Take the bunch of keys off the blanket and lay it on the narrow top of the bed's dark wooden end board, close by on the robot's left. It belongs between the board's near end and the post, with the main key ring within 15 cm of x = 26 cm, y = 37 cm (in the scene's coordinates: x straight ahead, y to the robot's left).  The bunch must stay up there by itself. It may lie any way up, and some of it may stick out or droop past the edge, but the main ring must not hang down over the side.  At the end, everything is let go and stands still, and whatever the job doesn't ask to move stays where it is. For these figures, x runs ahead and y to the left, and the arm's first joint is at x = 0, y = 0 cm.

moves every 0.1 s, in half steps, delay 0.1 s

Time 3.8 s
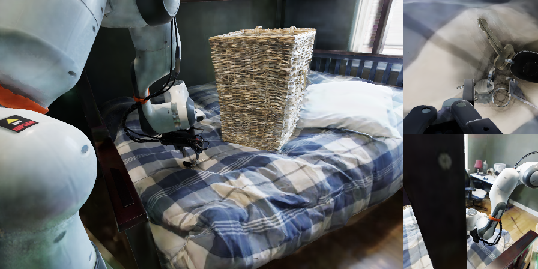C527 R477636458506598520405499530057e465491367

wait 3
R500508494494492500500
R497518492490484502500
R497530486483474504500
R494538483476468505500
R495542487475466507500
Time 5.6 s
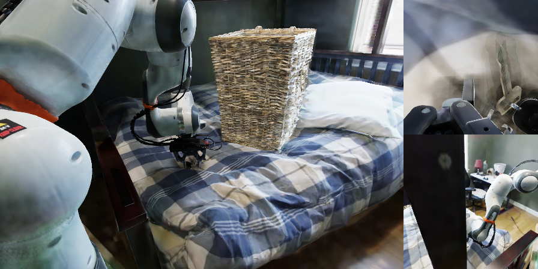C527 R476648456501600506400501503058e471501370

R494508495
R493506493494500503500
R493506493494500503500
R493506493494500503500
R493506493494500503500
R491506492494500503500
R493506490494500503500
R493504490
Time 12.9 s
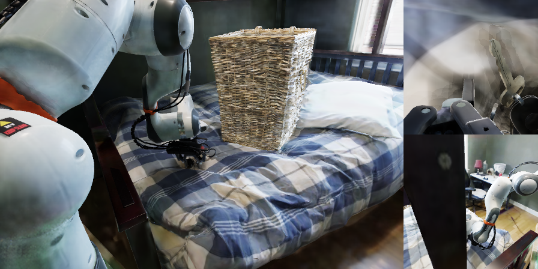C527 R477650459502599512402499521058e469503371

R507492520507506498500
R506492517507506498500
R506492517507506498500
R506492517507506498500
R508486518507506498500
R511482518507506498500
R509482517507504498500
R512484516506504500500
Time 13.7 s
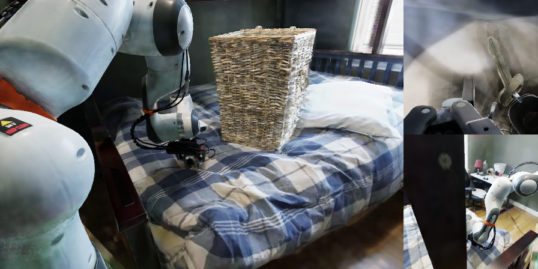C527 R477650460502599513402499522058e469503371

R512486514506504500500
R510490512504504498500
R510490512504504498500
R510490512504504498500
R510488512504504498500
R510488512504504498500
R509488511504502498500
R509488511
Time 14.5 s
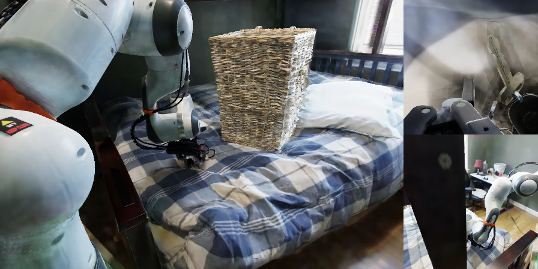C527 R477650460502599514403499523058e469503371

R507490510
R507490510
R507490510
R507490510
R507490510
R506490508
R503492506
R502492504
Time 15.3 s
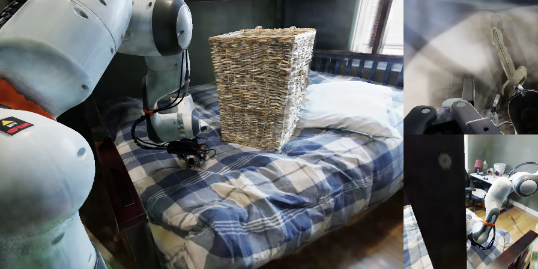C527 R478650461503599515403499523058e469503372

R500494500
R500496497
R500496497
R501496496
R501496496
R501496496
R501496496
R501496496
R500496497
R500496497
R500496497500500500460
R500496497500500500460
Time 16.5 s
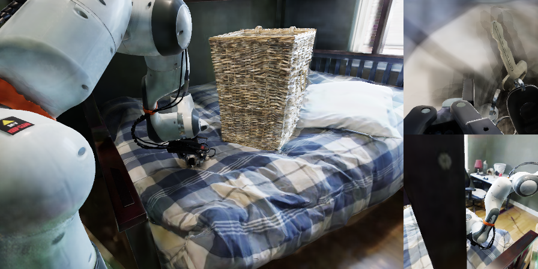C527 R478649462503599516403499524056e468503372

R498498496500500500460
R500498494500500500460
R500498494500500500462
R500498494500500500471
R497498494500500500471
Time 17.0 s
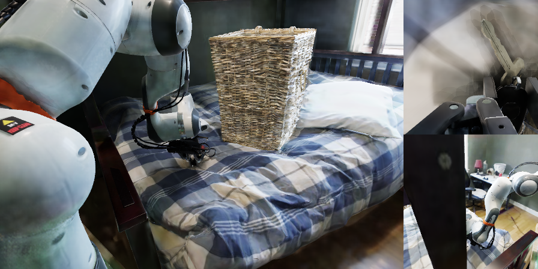C527 R478649462503599516403499524029e468503372

R497498494500500500471
R497498494
R497498494
R497498494
R497498494
R497484494
R497470494
R497444492
R497422492
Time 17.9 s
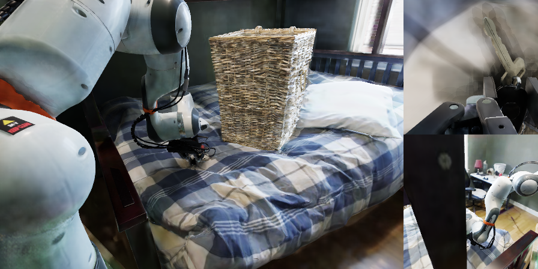C527 R478647462504599517403500524029e468500370

R489394482494496500490
R483374471490492502490
R472360450483482501490
R469354433479474500490
R464358415476468500490
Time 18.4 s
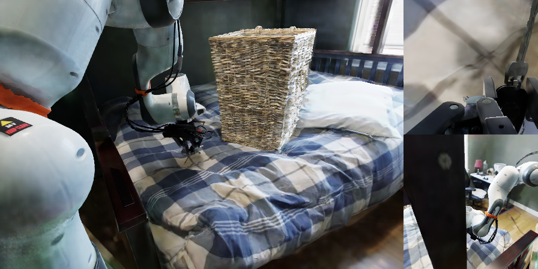C527 R475627461504599514402501519029e466487363

R458366404476466500490
R453374394476464500490
R451378390476464497490
R451380390476464497490
R453378392477464498490
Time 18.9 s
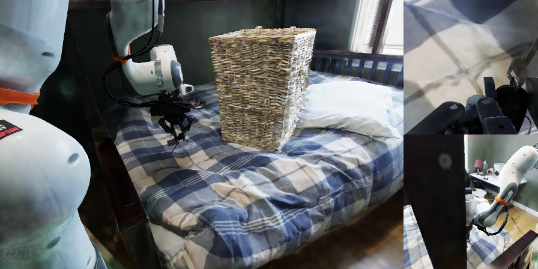C527 R466605446504600501400504500029e460469349

R454378393477464498490
R457376396477464498490
R454380396479462497490
R452382396479462497490
R439398395479462497490
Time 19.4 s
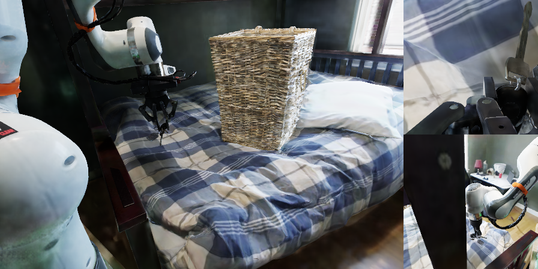C527 R456584429507599489402505480029e451457333

R427412393479464497490
R411438396479464497490
R399460400479464497490
R397484411481466497490
R402500421483470498490
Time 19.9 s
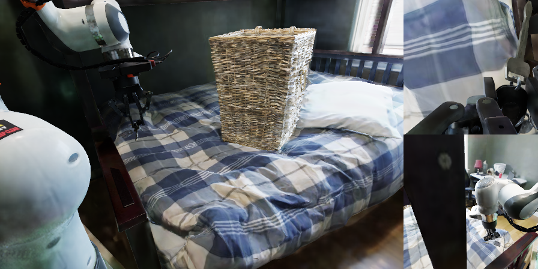C527 R438575411512597479408503461029e441452320

R417506437487478499490
R430506449492486500490
R453502465494492500490
R466496477
R483492489
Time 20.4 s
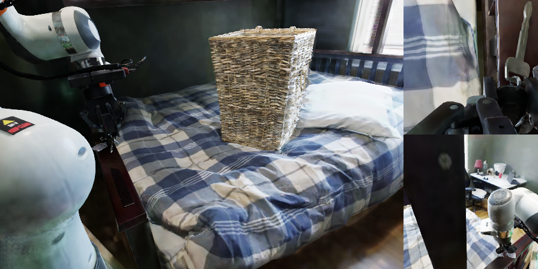C527 R425578401514596475412501453029e437451316

R489490498
R493488502
R494488503
R496488504
R496488504
R496486504
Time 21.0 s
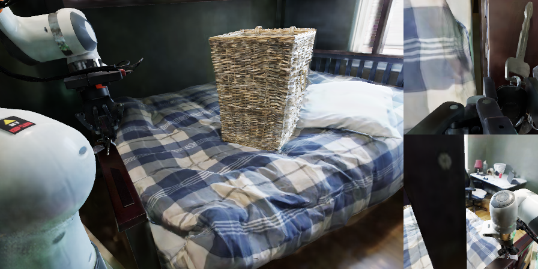C527 R424578400515596475412501453029e436451316

R496486504
R496486504
R496488504
R496488504
R496488504
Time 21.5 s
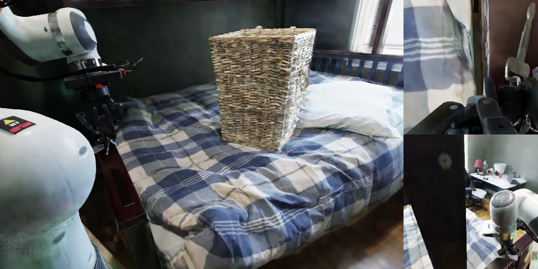C527 R423578400515596475412501452029e436451315

R497490503
R497490503
R497490503
R500492503
R500492503
R500492503
R500492503
R500492503
R500494503
R502494504
R502496504
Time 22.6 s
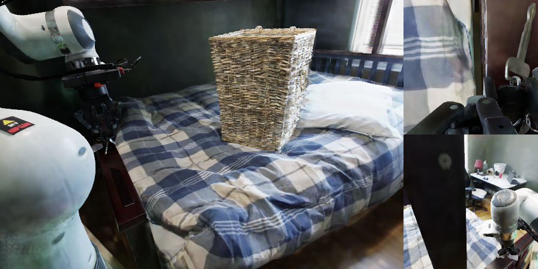C527 R423577400515596475412502452029e436451315

R500496503
hold
hold
R500498503
R500498503
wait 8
R499516501
R500528503
R500530503
R499536501
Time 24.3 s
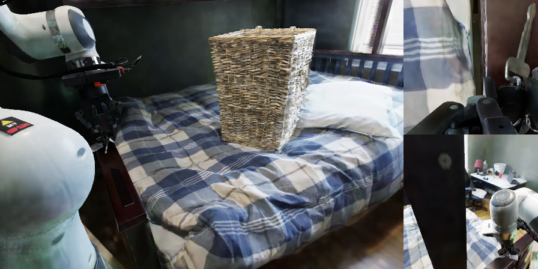C527 R423578400515595474412500453029e436451316

R497536503
R497536506
R499532507506500497490
R499530504506500497490
R496528502507500495490
